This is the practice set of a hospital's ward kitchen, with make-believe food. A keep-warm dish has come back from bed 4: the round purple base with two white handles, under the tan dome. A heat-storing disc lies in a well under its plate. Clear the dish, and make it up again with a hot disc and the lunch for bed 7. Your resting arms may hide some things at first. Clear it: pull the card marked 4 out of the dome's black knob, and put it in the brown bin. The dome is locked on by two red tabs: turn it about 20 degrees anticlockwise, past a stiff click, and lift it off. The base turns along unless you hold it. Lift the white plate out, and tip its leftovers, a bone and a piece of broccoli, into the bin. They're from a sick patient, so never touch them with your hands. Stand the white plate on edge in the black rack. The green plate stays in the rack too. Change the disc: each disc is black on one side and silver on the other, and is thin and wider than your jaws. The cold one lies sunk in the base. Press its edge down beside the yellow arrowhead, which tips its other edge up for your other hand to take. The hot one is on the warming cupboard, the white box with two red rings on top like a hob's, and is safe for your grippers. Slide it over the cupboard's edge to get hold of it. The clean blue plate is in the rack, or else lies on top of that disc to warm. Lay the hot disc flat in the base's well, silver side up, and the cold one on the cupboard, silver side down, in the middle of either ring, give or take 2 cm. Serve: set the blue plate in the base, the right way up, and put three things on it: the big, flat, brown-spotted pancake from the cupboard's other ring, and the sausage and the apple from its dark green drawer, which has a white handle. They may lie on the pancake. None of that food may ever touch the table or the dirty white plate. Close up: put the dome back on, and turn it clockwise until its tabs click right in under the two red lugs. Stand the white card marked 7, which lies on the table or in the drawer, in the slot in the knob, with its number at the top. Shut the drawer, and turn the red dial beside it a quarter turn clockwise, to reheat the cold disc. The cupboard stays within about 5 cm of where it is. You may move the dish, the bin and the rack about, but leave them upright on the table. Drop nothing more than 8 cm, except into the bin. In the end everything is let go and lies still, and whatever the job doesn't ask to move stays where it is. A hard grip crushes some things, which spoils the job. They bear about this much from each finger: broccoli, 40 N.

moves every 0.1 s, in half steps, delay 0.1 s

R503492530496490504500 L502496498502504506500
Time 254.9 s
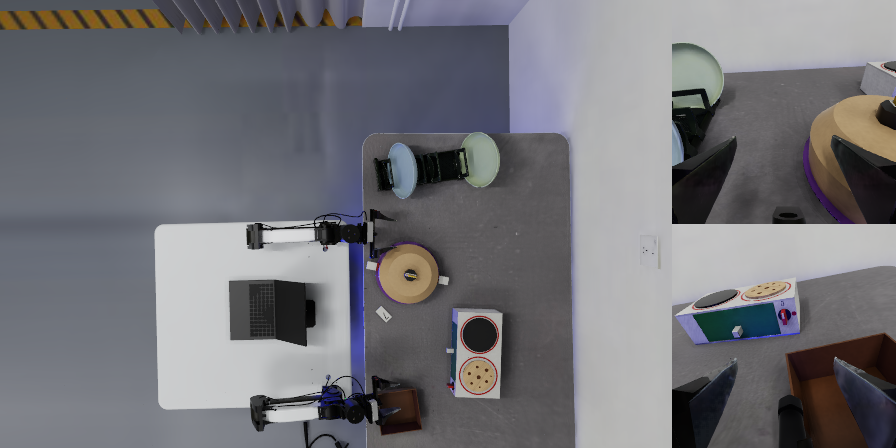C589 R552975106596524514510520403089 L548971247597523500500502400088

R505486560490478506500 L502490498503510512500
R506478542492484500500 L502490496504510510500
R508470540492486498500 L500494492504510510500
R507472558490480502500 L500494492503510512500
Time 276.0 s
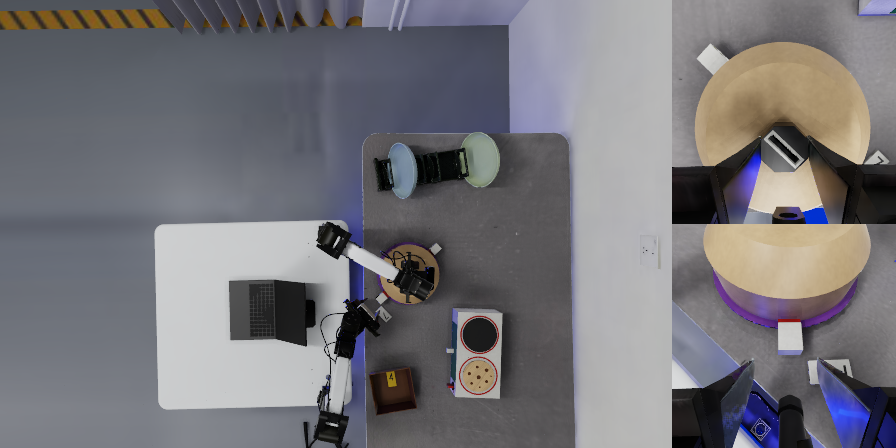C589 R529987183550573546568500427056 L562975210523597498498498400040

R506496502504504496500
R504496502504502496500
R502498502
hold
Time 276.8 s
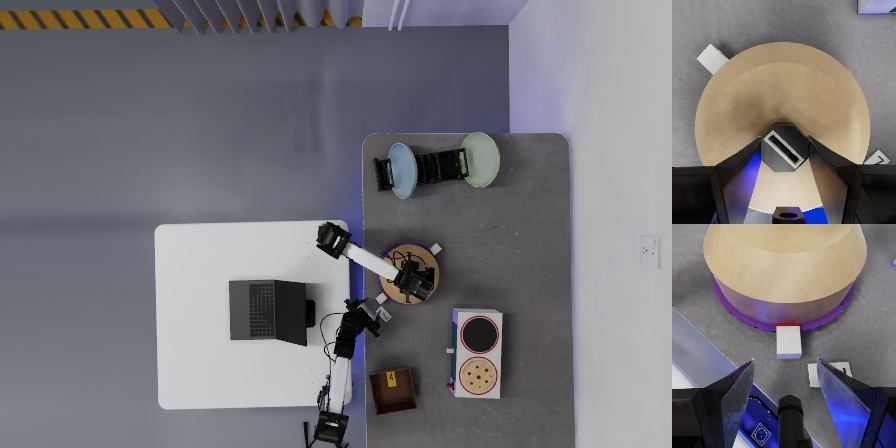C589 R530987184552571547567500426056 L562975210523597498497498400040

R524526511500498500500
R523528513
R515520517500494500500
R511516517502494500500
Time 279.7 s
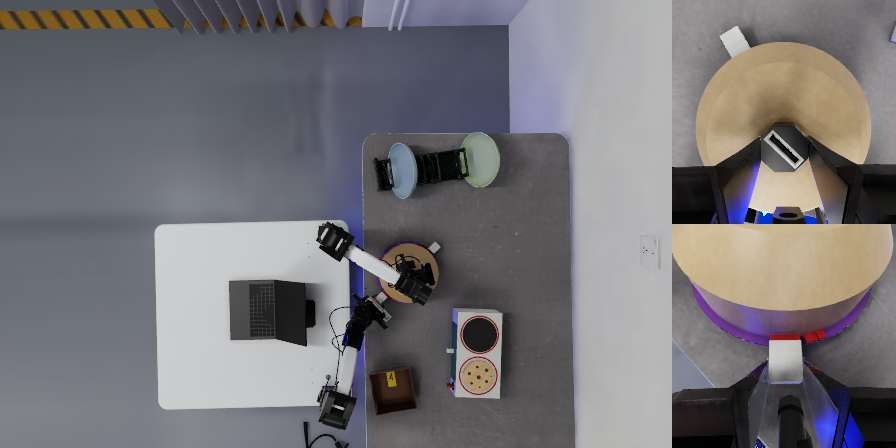C589 R537996189550572549570500428028 L562975212522597507532500405040

L504500498498484498490
L504500496498492498490
L504488496
L504480496
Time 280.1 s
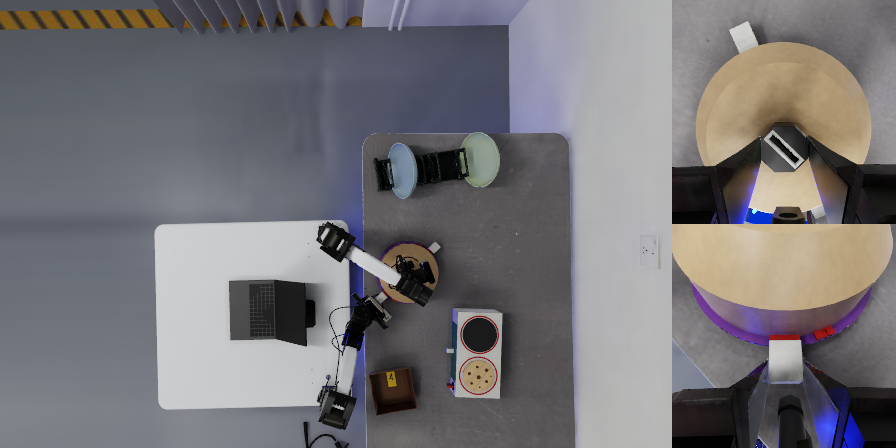C589 R537996189550571549570500428028 L562975212521597508537500407040

L504472496
L504468496
L506460492494498498490
L509454488494498496490
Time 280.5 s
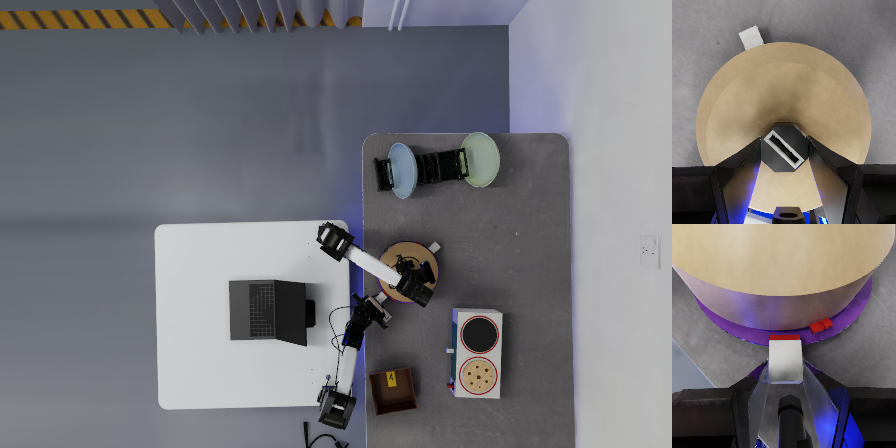C589 R537996189550571549570500428028 L561970213520597511537503407040

L507442486494498496490
L507432488494498498490
L507454488492498498490
L504482490492496498490
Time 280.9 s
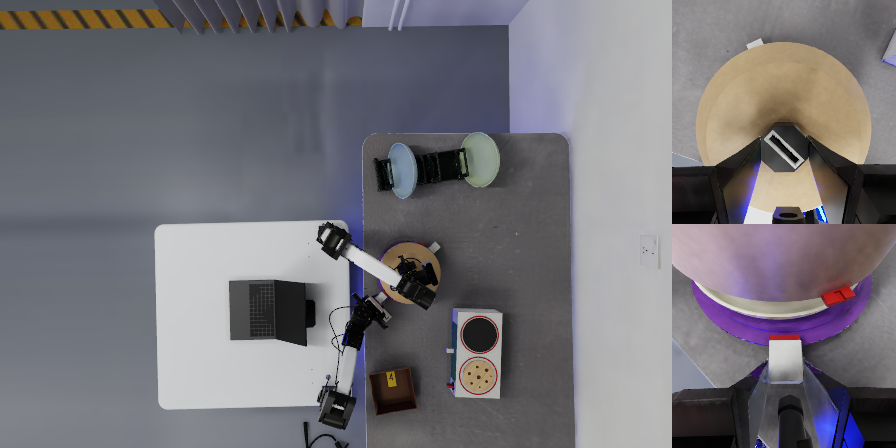C589 R537996189550571549570500428028 L562960213520597511537502407040

L505498488494498498490
L509496484492498496490
L511496486492498496490
L511496486492498496490
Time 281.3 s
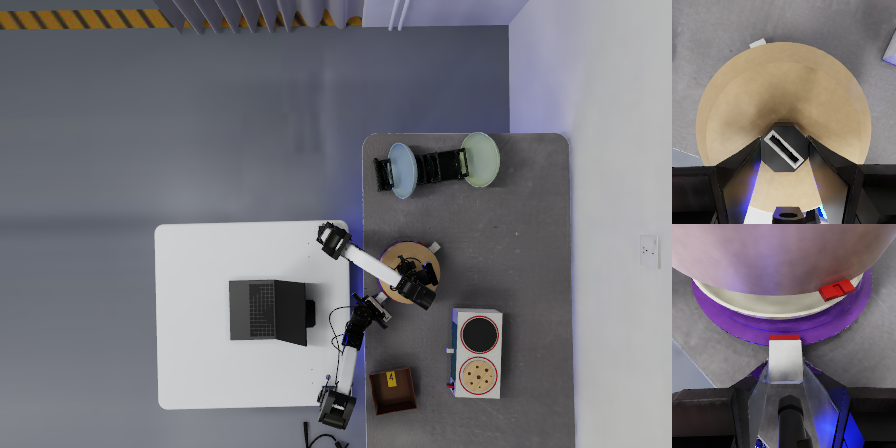C589 R537996189550571549570500428028 L561959213519597511537503407040

L509496486492498496490
L506498490494498496490
L502498494
hold
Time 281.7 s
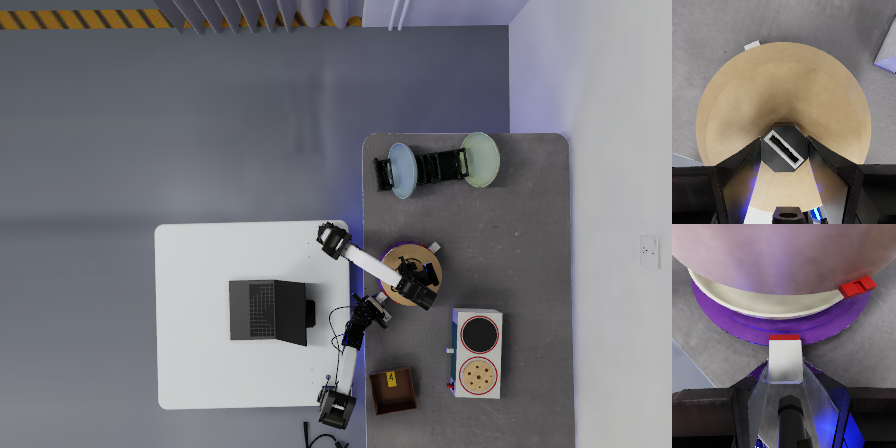C589 R537996189550571549569500428028 L562959212521597509539500408040

hold
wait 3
R502498500500502500528 L523496519
R502498500500500500528 L544494538500502500490
R498500502500498502523 L558492553
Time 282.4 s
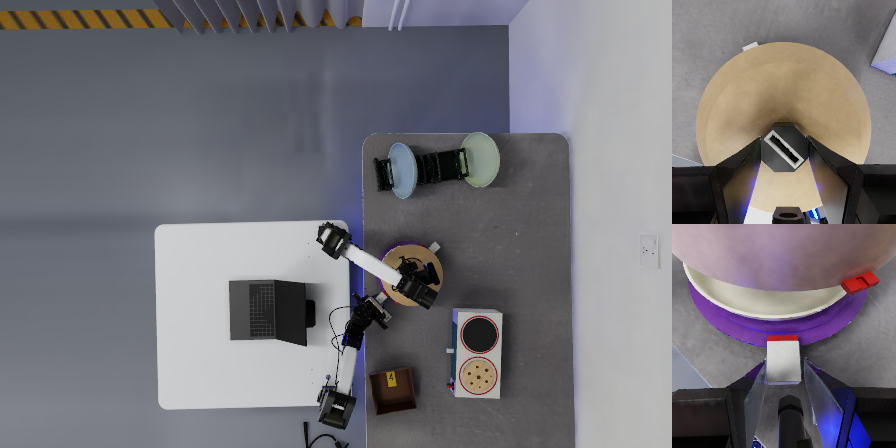C589 R538995188553570547568498426041 L564958213521597507539498408040

R484506509502492508505 L558494553502506500490
R484506509502492508500 L539498534500506502490
R488504507502494506500 L539500534500506502490
R492504504 L544498540500506502490
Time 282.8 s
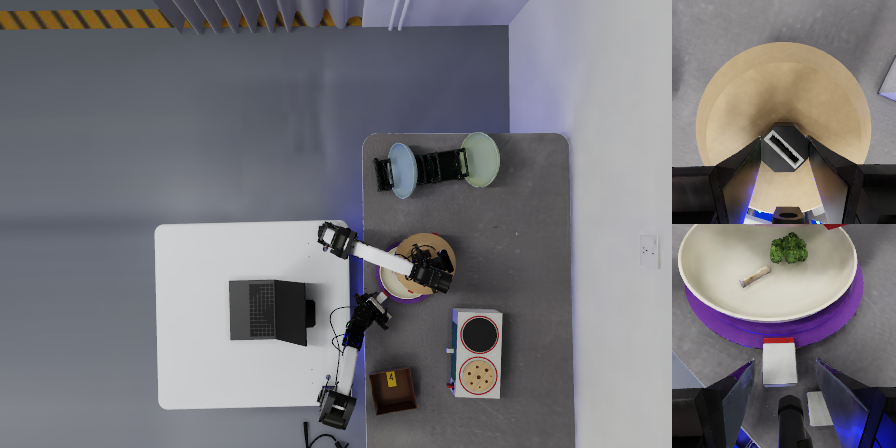C589 R538995188552571548568499427055 L575957223522597507538499408040

R496502502 L542498540
L540500544
L544500546500506502490
L538502540
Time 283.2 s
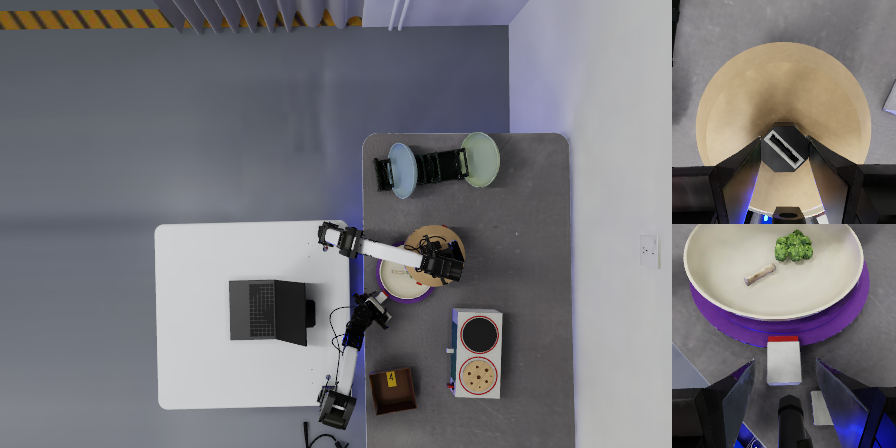C589 R537996189551571549569500428055 L584956232522597507537498407040

R485480485 L538504542
R469458469 L542506544500506502490
R470460465498502500500 L540508542
R486474447496512500500 L534508542
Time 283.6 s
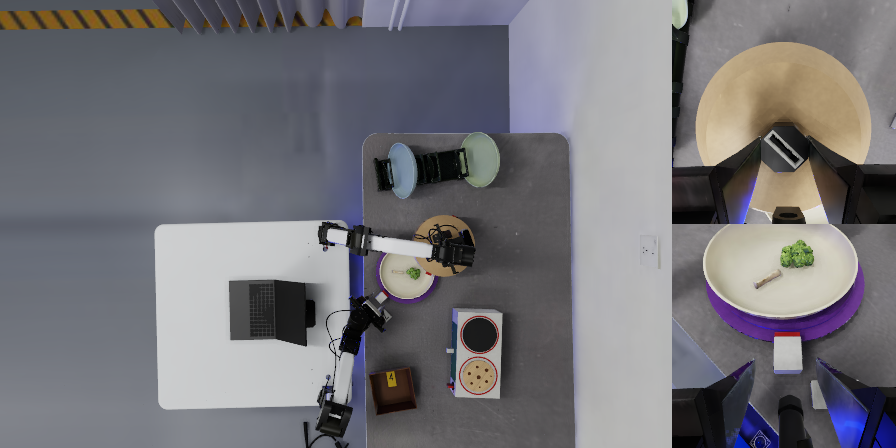C589 R533989186550570551570502429055 L591957241522597508537499407040

R495478430496520500500 L534508538
R499472422496526498500 L538512538498506500490
R500484446496518498500 L525510527
R506488444496516498470 L525512525
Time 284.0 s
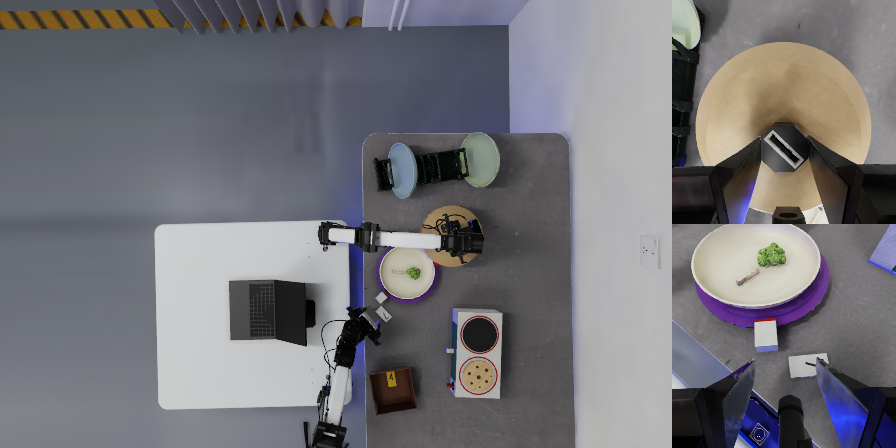C589 R531983175556570545562501421055 L597959248521597507536499407040

R507484432498518498470 L533514529
R509478420498522498483 L541520534498506502490
R511488442496516498500 L527514529
R511490440496514498500 L523518523
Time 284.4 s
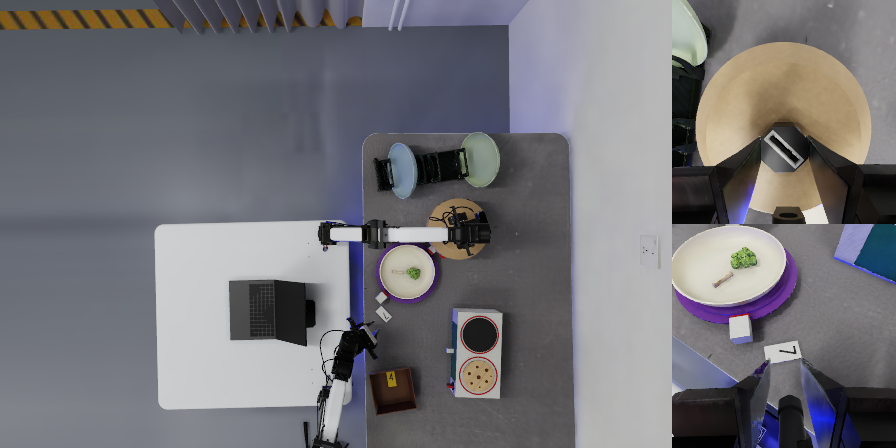C589 R532979165559569540555501417026 L603961253522597507535499406040

R511486428496516500500 L529524523
R514482419496520498500 L539532530498506500490
R511490442496514498500 L525524525
R511492440496512498500 L520526511
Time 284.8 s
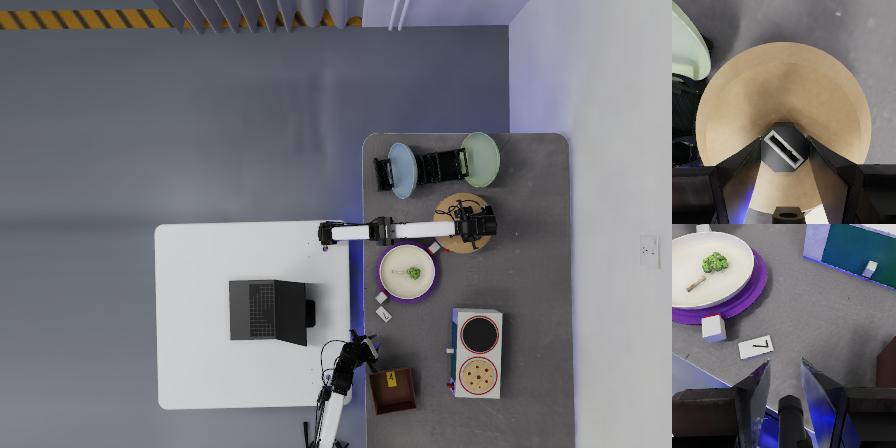C589 R534976153563570534547501412026 L608965260521598507533499406040

R513486431498514498500 L520532499
R513484421496516498500 L526542495498504500490
R506492444496510500500 L520532497
R506492444496510500500 L514526499
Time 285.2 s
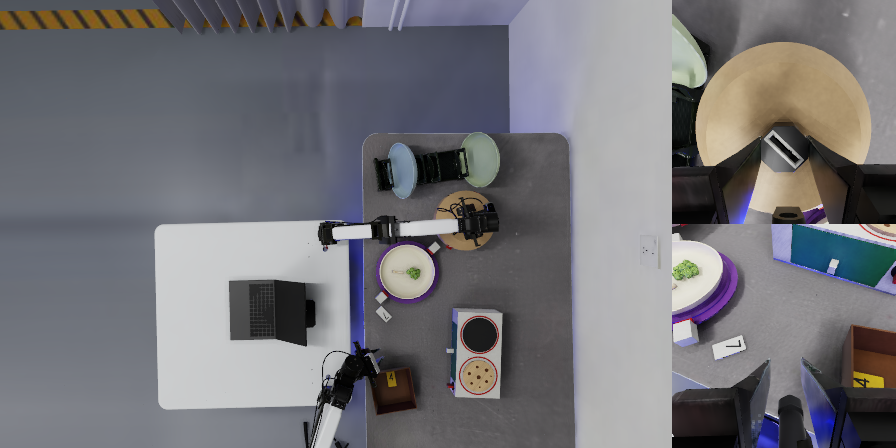C589 R536973141567569529539501408026 L611971260520598507533500405040

R511488432496512500500 L512524499
R511486422496512500500 L512528497498504498490
R506492446496506500500 L510516496
R504492448496506500500 L508512496
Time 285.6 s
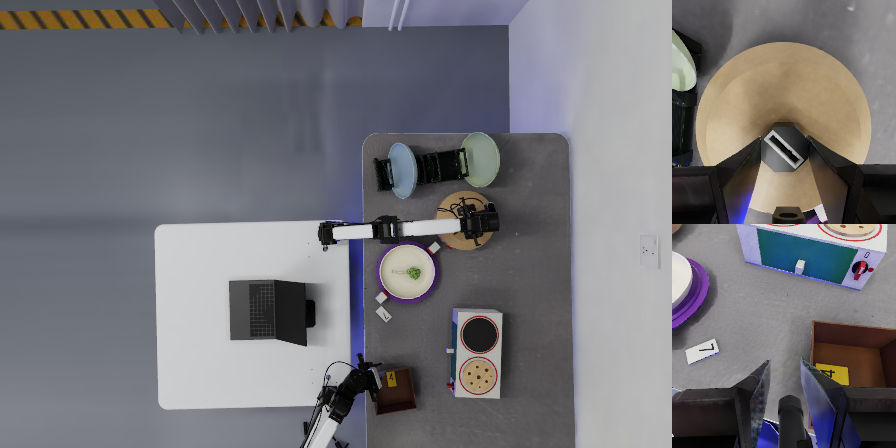C589 R538970130569568524532501405026 L612975260520598506532500405040

R509488436498510500500 L508514498
R511486424498512500500 L506518496
R504490452 L506510496
R504486456498502500500 L506508496
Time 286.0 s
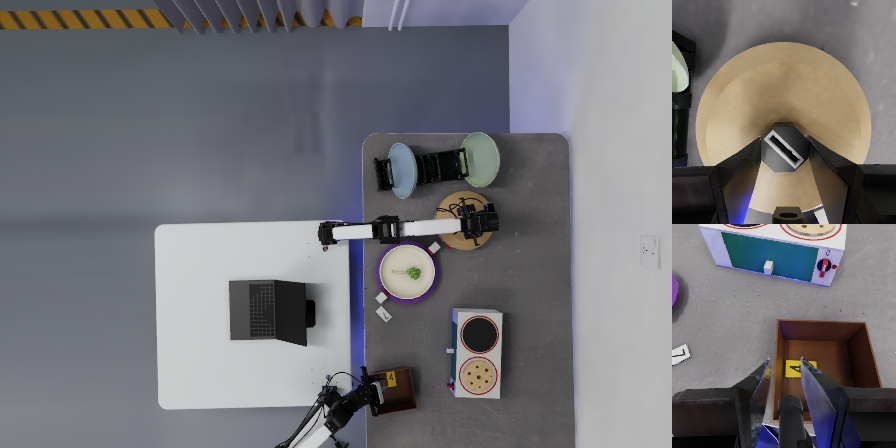C589 R540968117571569517523500403026 L612979260520598506532500405040

R509482442498506500500 L506510496
R511478430498508498500 L504516496
R506486458 L504510496
R506484460500500498500 L506502496498502498524
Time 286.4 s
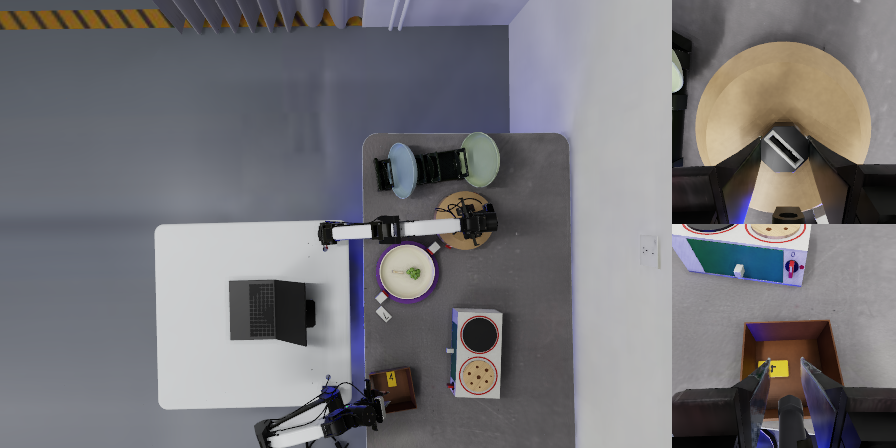C589 R542966106571569511516500401026 L613981260521598506532499405040

R508480446500504498500 L504502496498502498524
R513478434500506496500 L502502496498502500520
R508486462 L498508496
R508484464498498498500 L496512496
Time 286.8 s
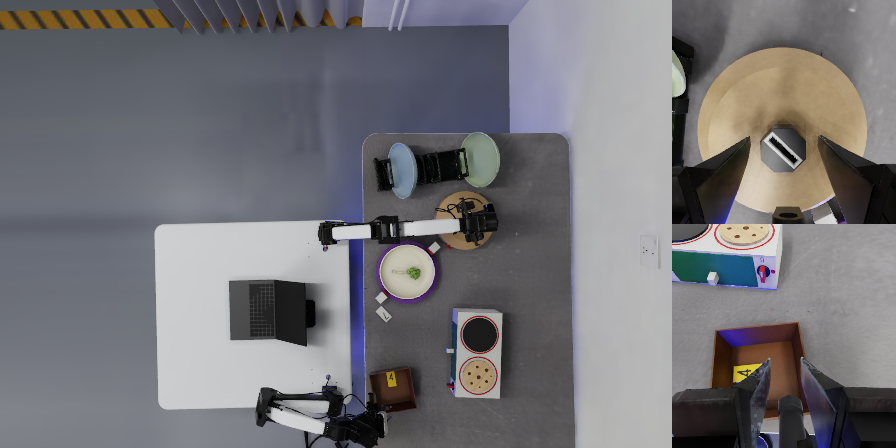C589 R544963094572569507509501400026 L614979260523597507532499405063

R510478448498504498500 L496512496
R513476434500508496500 L498510498
R508484460 L498506500
R510482462500502496500
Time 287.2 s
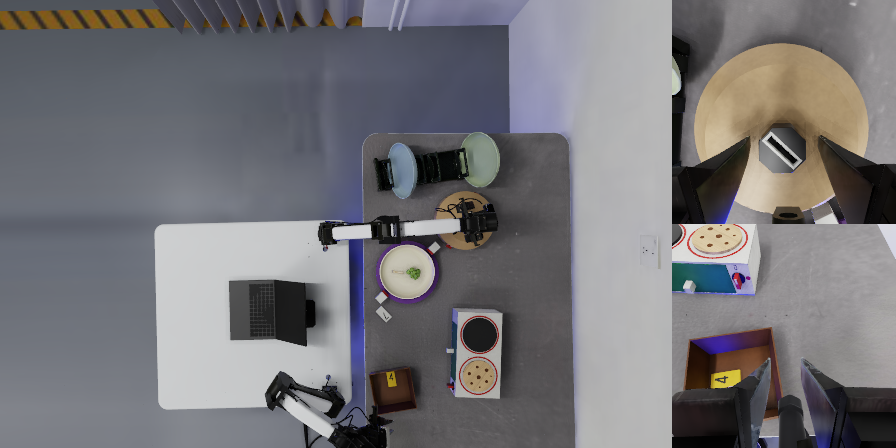C589 R545960084573569502503501400026 L613981259522597506531499405063

R512478446500506496500
R513476436498508498500
R510480458498504496500
R509482466498502496500
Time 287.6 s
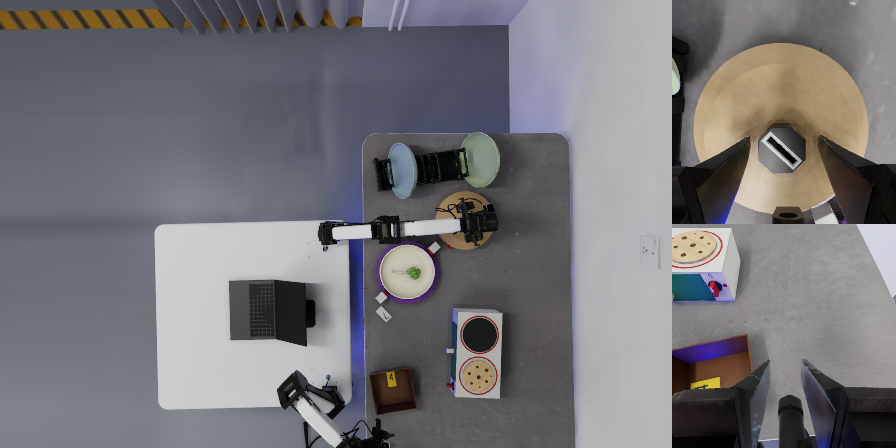C589 R547957073572569498496500400026 L613981259522597506531499405063

R509482468500504496500
R509484468
R507484474498502496500
R505486480498502496500
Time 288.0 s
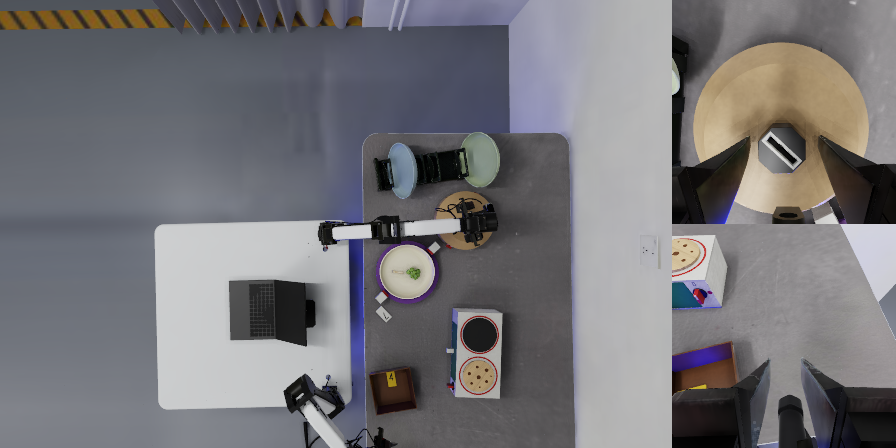C589 R548956067572569495493501400026 L613981259521598506531499405063

R505488484
R507488488500500496500
R507488488
R505488488500502496500
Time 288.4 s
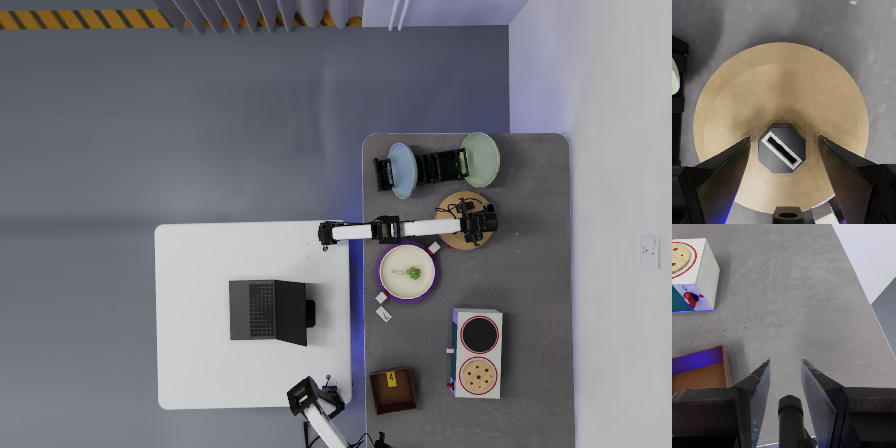C589 R549955064573568494491500400026 L613981259521598506531499405063

R505490488
R504490492
R504492498
R502492502
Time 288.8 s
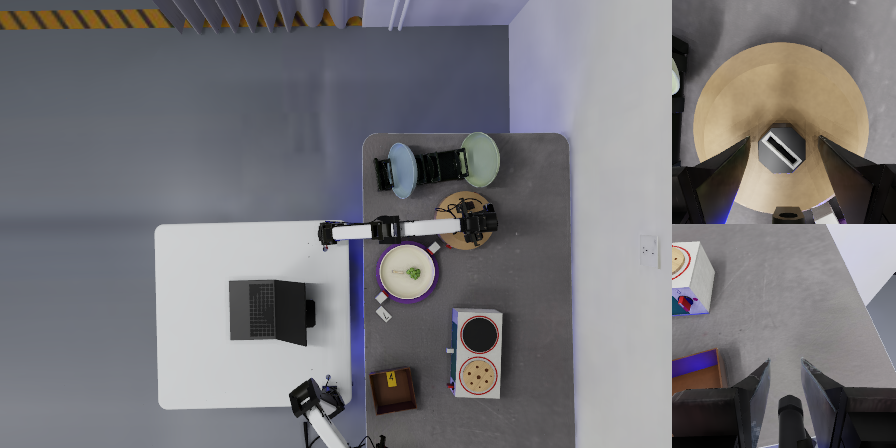C589 R549954061573568493489500401026 L613981259521598506531499405063

R502492502
R502492504
R502494504
R502496502
hold
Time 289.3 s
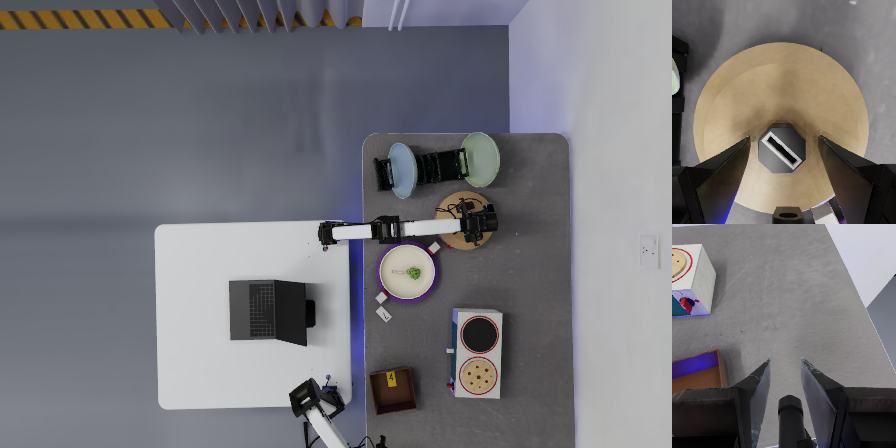C589 R549954062573568493490501401026 L613981259521598506531499405063

hold
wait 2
L496480498
L492462498
L488460497
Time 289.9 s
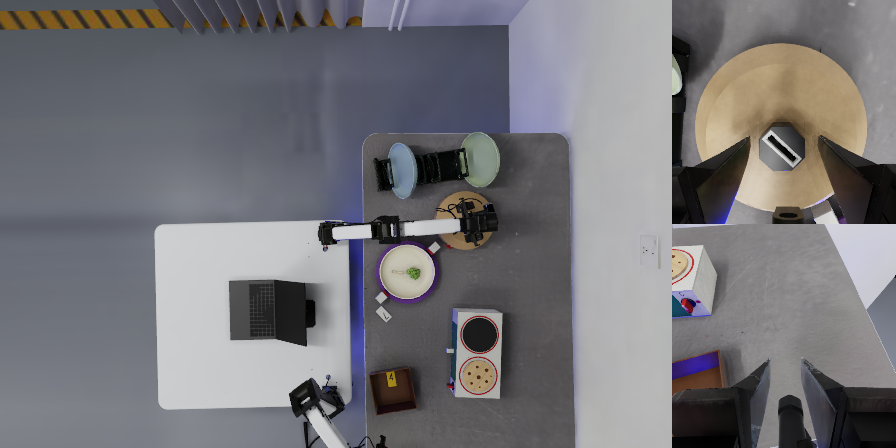C589 R549953062574567493490501400026 L613978259522597506531499405063

L486466497
L465470486492492500500
L441470477484484497500
L457474482486484495500
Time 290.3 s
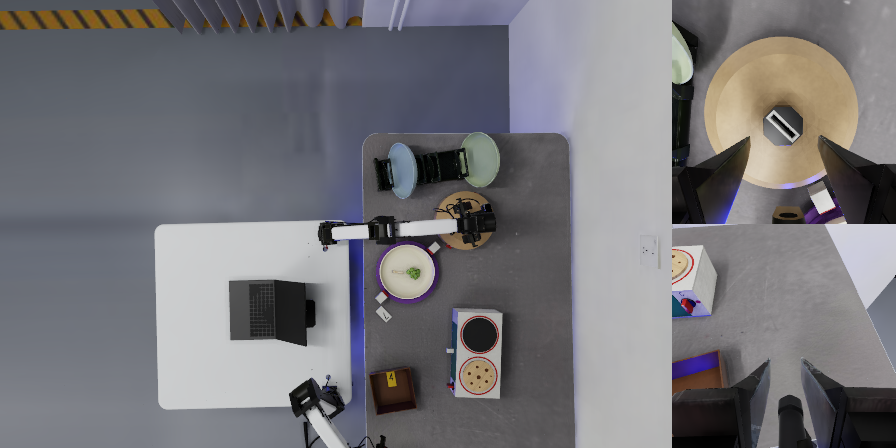C589 R549953062574567493490501400026 L608974258520598503533496406063

L459482482488486493465
L443492479486484495465
L435486475484482493479
L437486475486484493500
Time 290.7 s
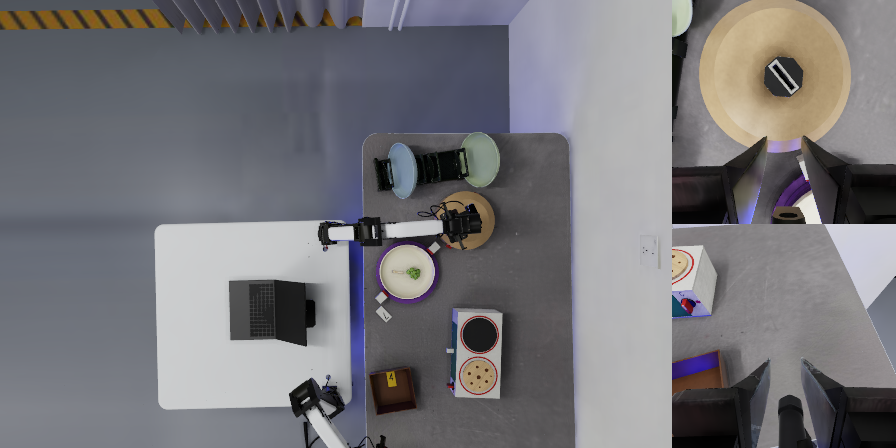C589 R549953062574567493490501400026 L595971253523597496543486411029

L435492475486484495500
L435494475488484495500
L435496473488486493500
L435498473488486493500
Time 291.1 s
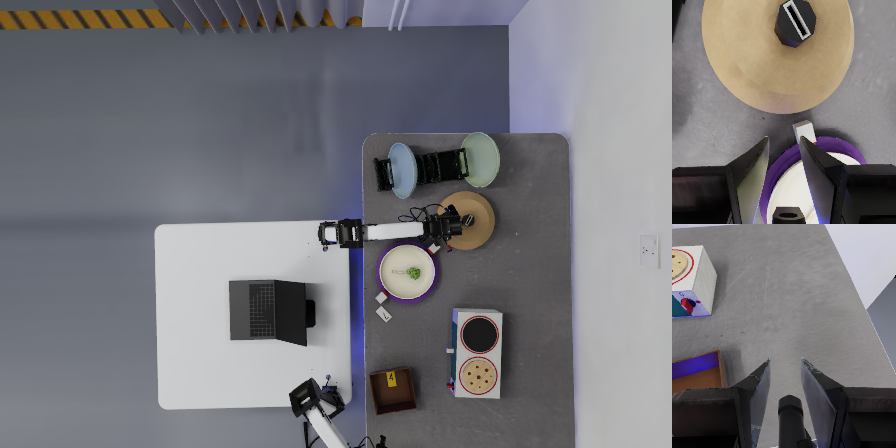C589 R549953062574567493490501400026 L581970249525596490550479416028

L435500475488486495500
L435500475488486495500
L433502473488486495500
L433504473488486495500
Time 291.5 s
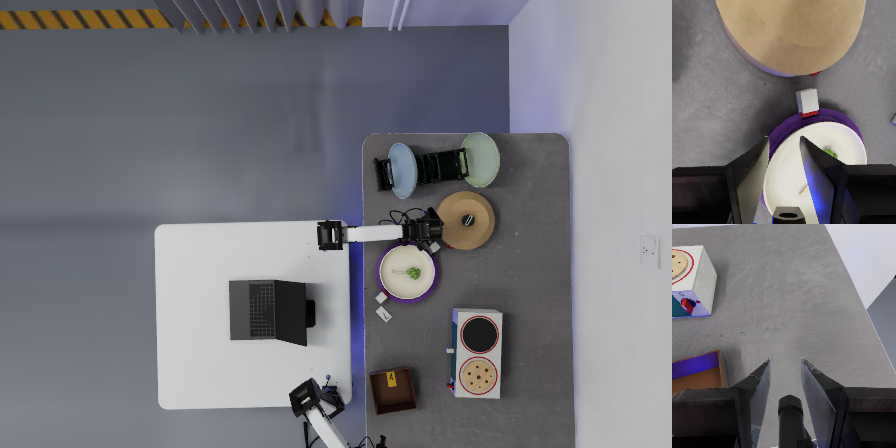C589 R549953062574567493490501400026 L567971244528595485556472422028

L435506473486486495500
L435508473486484495500
L435508473488484495500
L463502484492490498500
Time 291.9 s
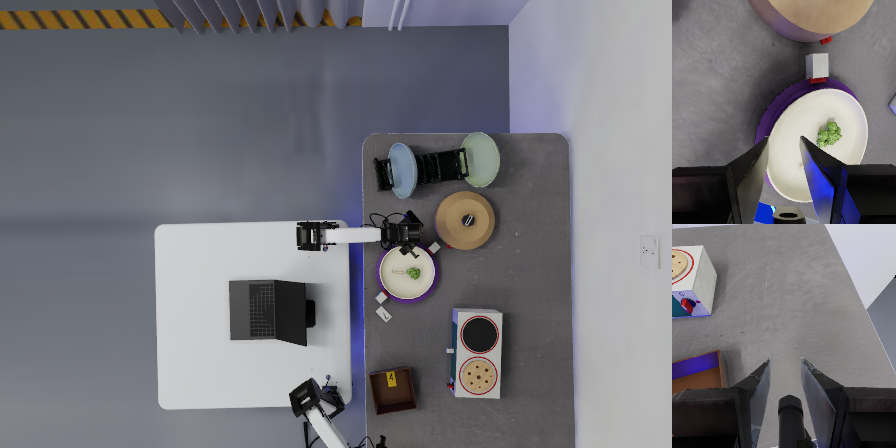C589 R549953062574567493490501400026 L555973239530593481561465429028

L463506482490488498500
L449514478488486497500
L443514476488486497500
L463508482492488496500
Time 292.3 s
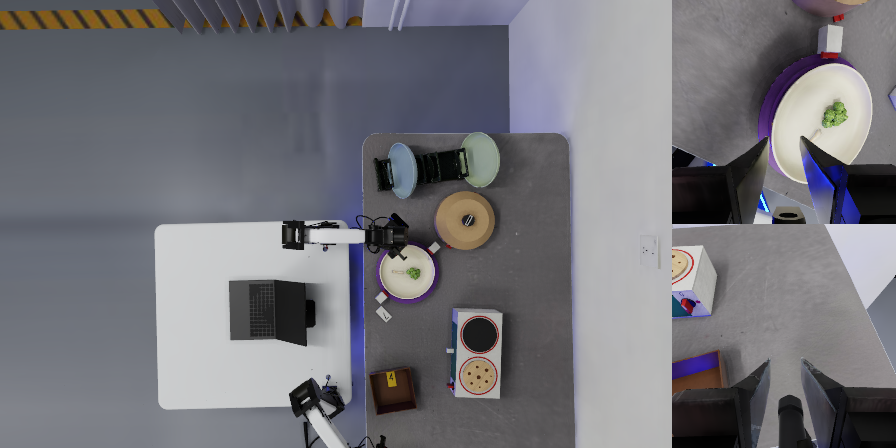C589 R549953062574567493490501400026 L544976234533591476566460437028

L473508485492488496500
L479510485490488496500
L481510487490488498500
L484508489492490498500
